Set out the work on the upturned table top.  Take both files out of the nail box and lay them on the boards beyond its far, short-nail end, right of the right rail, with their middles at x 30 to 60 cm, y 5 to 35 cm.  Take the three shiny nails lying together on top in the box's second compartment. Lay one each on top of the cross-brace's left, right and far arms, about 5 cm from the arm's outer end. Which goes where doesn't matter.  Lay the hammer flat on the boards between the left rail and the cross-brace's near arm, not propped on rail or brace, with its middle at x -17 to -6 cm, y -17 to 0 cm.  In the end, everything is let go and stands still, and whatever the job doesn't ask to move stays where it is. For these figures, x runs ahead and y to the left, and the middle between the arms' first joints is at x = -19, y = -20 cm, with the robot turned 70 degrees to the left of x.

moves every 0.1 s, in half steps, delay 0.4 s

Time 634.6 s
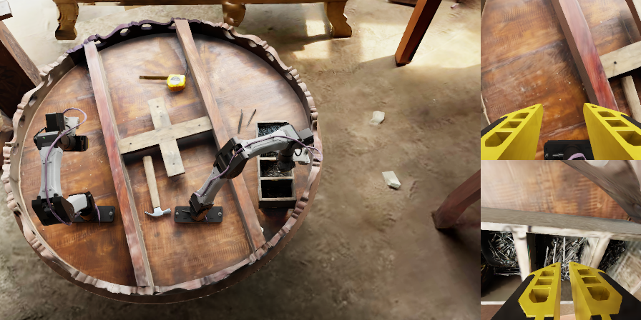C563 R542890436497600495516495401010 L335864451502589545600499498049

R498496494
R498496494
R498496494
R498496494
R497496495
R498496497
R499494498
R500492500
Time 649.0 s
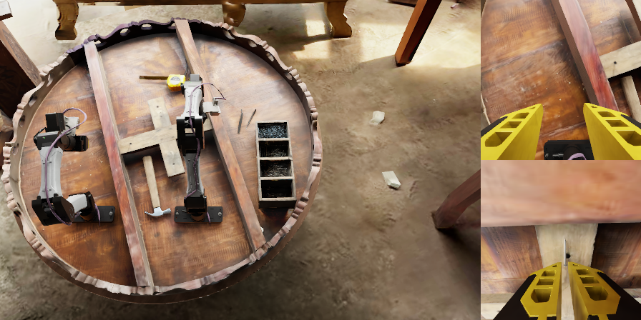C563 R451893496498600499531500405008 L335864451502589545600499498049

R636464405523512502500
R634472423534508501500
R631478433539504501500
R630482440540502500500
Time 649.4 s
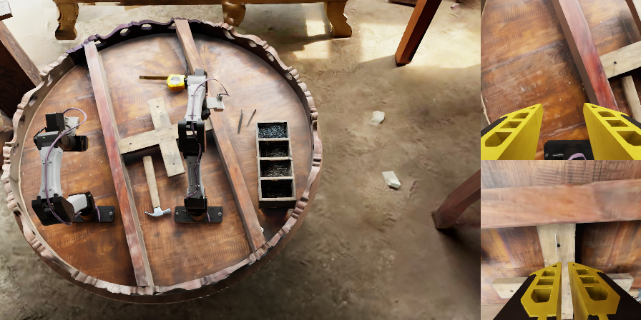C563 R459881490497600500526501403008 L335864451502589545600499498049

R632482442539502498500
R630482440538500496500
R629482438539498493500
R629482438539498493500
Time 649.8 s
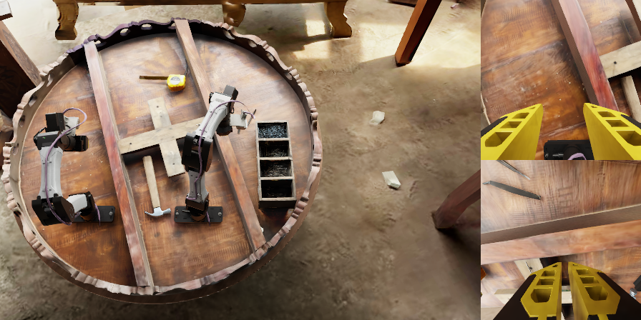C563 R482880472494599509513509401008 L335864451502589545600499498049

R628482437539496493500
R623482440536496493500
R619488445533494492500
R594498469528492491500
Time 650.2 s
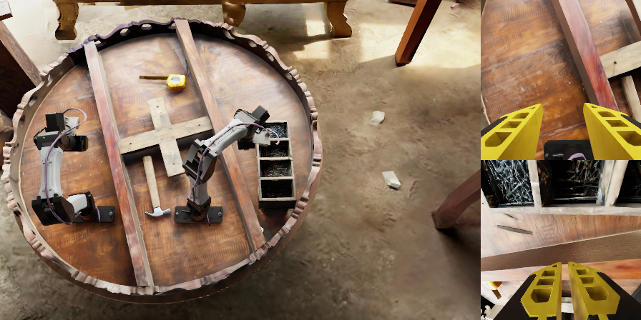C563 R504881458494597522501522402008 L335864451502589545600499498049

R569502488522488490500
R542502501517488489500
R529502512514488488500
R528498510513490487500
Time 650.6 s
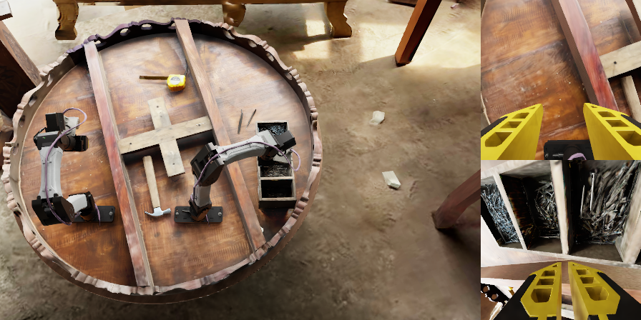C563 R524883444495594535493534406008 L335864451502589545600499498049

R524500508511492488500
R519502504508494490500
R515502504507496493500
R511500505506496494500
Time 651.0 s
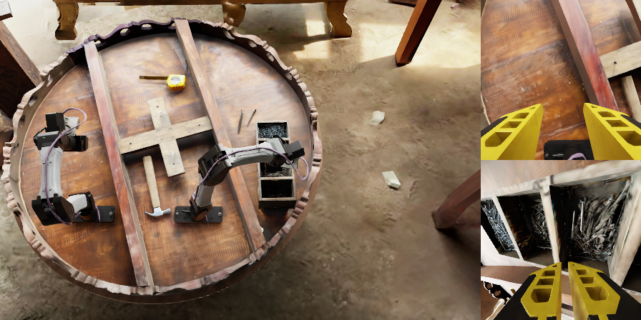C563 R529886442494592539495539408008 L335864451502589545600499498049

R508498504506496494500
R505498504506496494500
R505496504507496496500
R505496504507496496500
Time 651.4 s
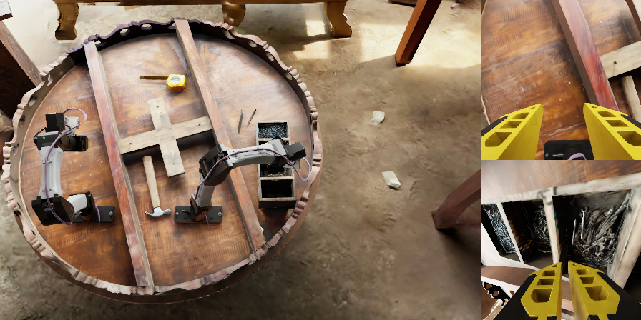C563 R532887442495591540497540409008 L335864451502589545600499498049

R506494506506496494500
R506494506506496494500
R506494506506498494500
R505494504504498495500
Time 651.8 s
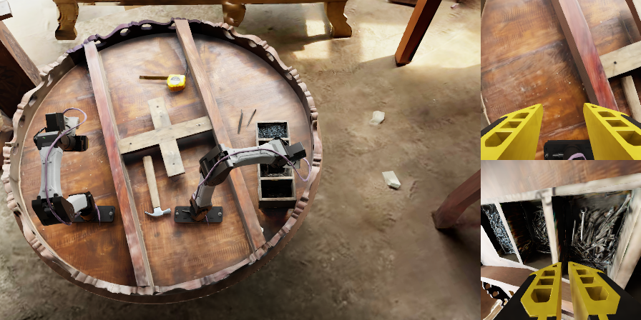C563 R532887442495591541498541409008 L335864451502589545600499498049

R505494504504496495500
R505494504504496495500
R505494504504498495500
R505494504504498495500
R505494504504496495500
R505494504504498495500
R505494504504498495500
R505494504504496495500
R505494504504496495500
R505494504504498495500
R505494504504498495500
R505494504505498497500
R505494504504498495500
R505494504504498495500
R505494504504498495500
R505494504504498495500
R505500504502496496500
R503506505498496497500
R503512505495496496500
R502518503491496497500
R502518503491498497500
R499516503492498498500
R501510502494498499500
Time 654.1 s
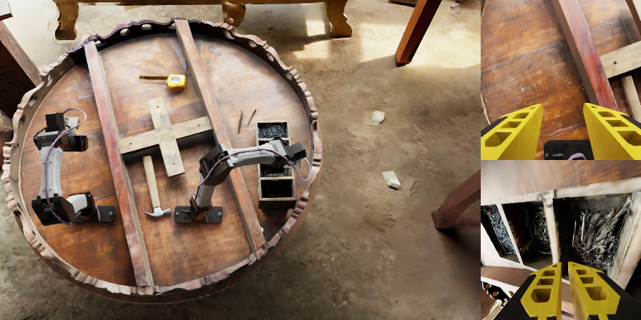C563 R532887442496591541498541409008 L335864451502589545600499498049

R504508499
R503506501
hold
hold
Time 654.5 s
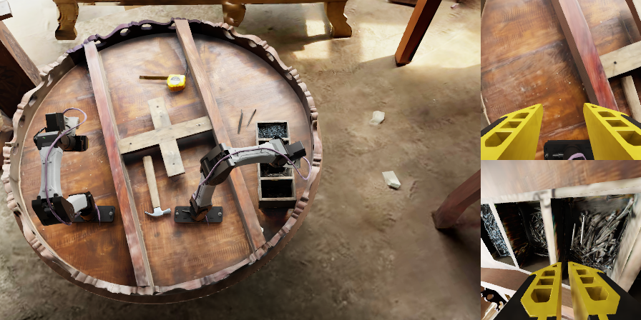C563 R532889442496592538500538407008 L335864451502589545600499498049

hold
R501504502
R499508506502498496500
R499518506
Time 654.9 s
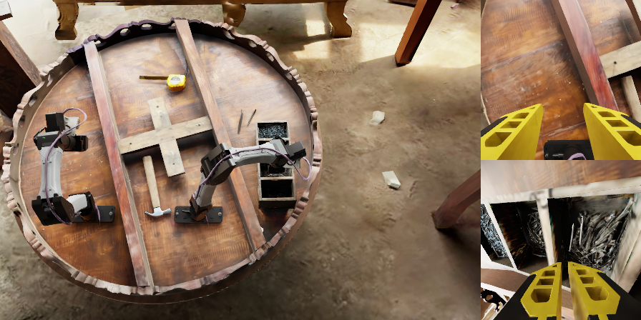C563 R532890442495593537499537407008 L335864451502589545600499498049

R498524504
R501524504
R503524505
R503524505
R503524505
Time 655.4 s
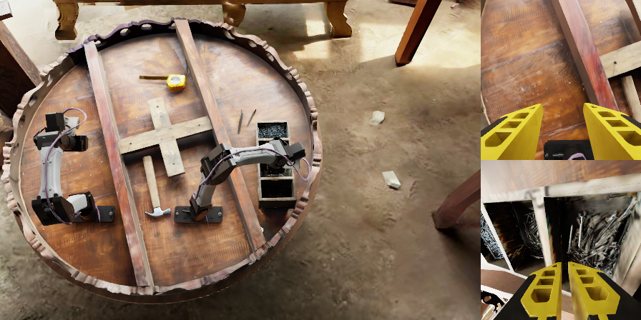C563 R532892442496593537500537407008 L335864451502589545600499498049

R503520505
R501516504
R501510504
R499510503
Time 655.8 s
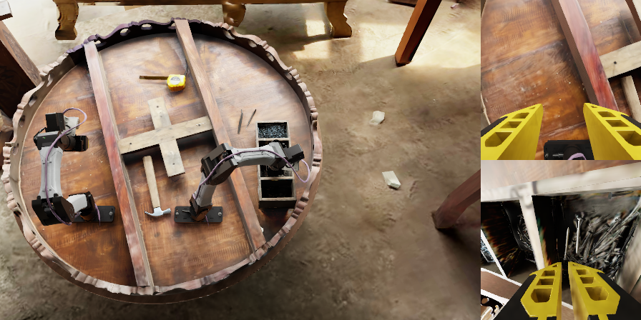C563 R532896442496593537500537407008 L335864451502589545600499498049

R498510501
R497510499
R497510499
R497510499
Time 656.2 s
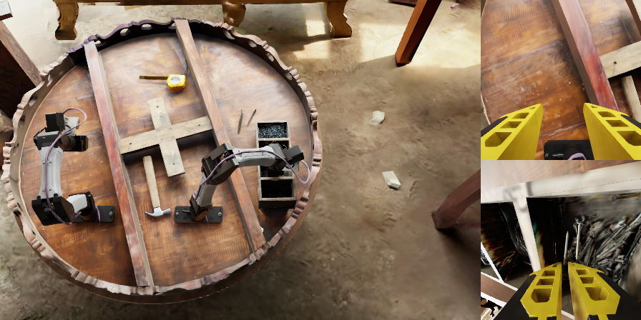C563 R532898442497593538500538407008 L335864451502589545600499498049

R497510499
R497510499
R497510499
R497510499
R496510498497500502500
R495510496492500503500
R496510493484500501500
R496510491477500501500
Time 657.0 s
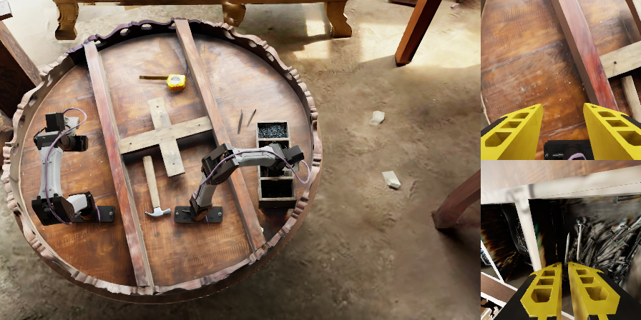C563 R532898443497592538501538408008 L335864451502589545600499498049

R496510491472500502500
R497508488469500504500
R497510485469502504500
R496508483469502504500
R494508484469502504500
R494508484469502504500
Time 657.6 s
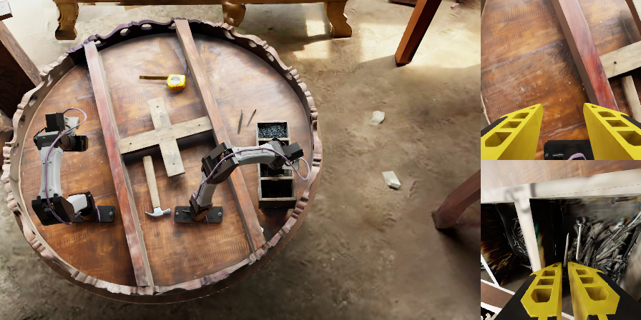C563 R533898442499595531502531405008 L335864451502589545600499498049

R495506489476502504500
R495506489481502503500
R494506492486502504495
R494506494491502504495
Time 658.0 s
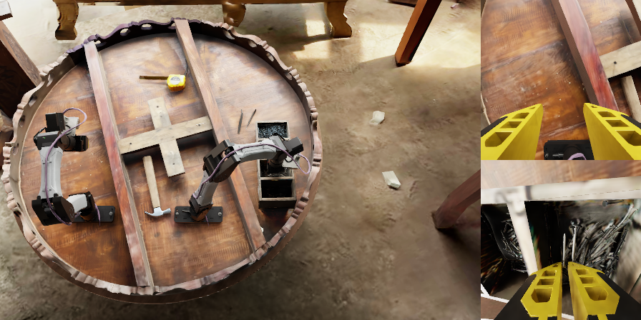C563 R533898441499598518503518402007 L335864451502589545600499498049

R495506496493502504500
R493506497496502505500
R493504497496502505500
R493496497496502505508
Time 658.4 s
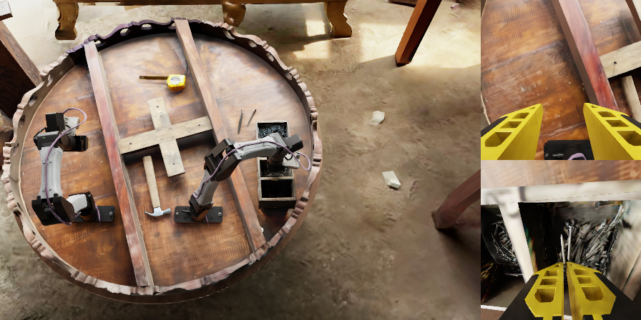C563 R533898440500599511503511401004 L335864451502589545600499498049

R493488497496502505500
R493466497496502505500
R493444497496502505500
R497426499
R496420498
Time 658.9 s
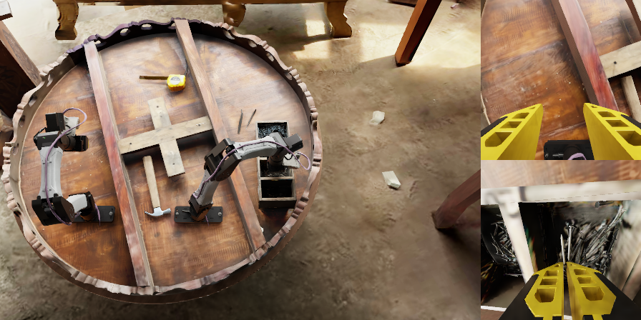C563 R533898440500599510503510401004 L335864451502589545600499498049

R491428497
R486438493496502505500
R486452493496502505500
R487462492
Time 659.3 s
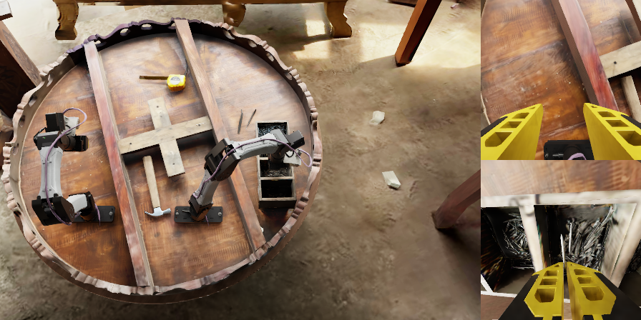C563 R534891441499600510503510401004 L335864451502589545600499498049

R489472495
R492478496
R495480496
R496482498
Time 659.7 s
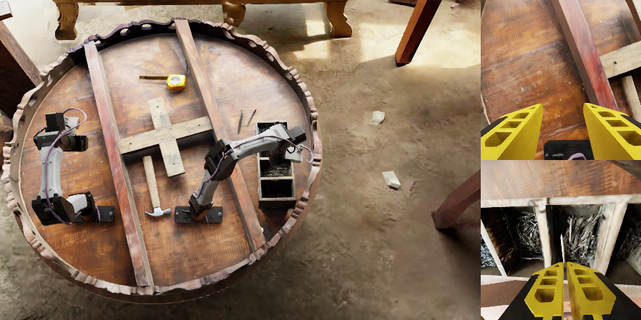C563 R534884441498600509503509400004 L335864451502589545600499498049

R499482498
R499482498
R499482498
R499482498
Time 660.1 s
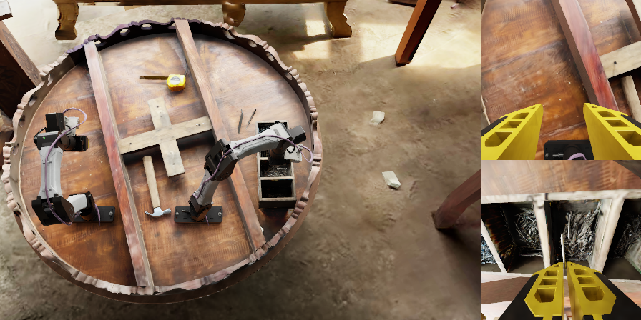C563 R533884440496600509503509400004 L335864451502589545600499498049

R499482498
R499484498
R499488498
R497492499
R500494500
R500494500
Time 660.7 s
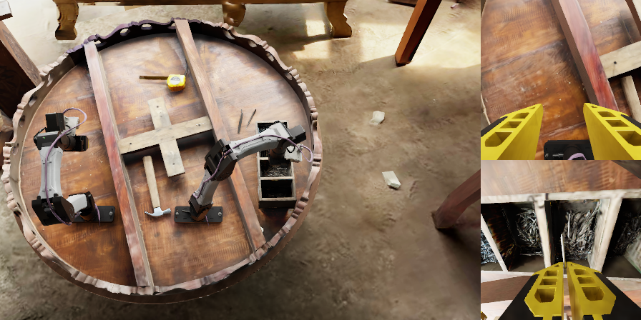C563 R533882440497600509502509400004 L335864451502589545600499498049

R500494500
R501496502
R501496502
R503496501
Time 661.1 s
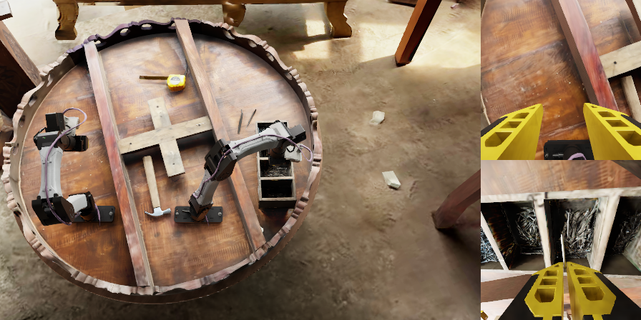C563 R532882440496600508502508400004 L335864451502589545600499498049

R503496501
R503496501
R503496501
R503494501
R503496501
R500496500
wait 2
R488496508
R477498513503498498500
R443498533506496498500
R411498547509496499500
R383494566512494499500
R370494579516496499500
